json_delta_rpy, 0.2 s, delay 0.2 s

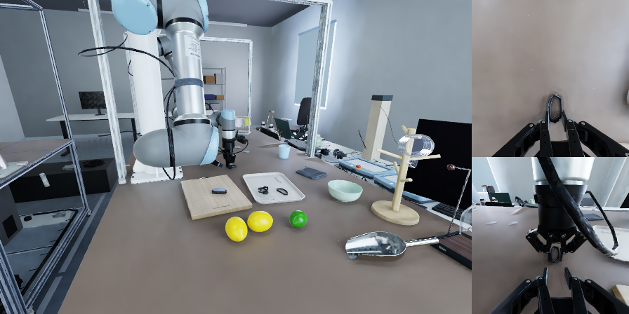R 329 -74 36, 81 13 -58, 16 -99 0, 42. L 389 -65 15, 0 0 -100, 14 -99 0, 31. Camera 49 -1247 464, 29 91 -31, 95 -31 0

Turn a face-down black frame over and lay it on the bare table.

{"left": {"rotation": {"roll": 0.0, "pitch": 0.0, "yaw": 0.2}, "grip": 0.48}}
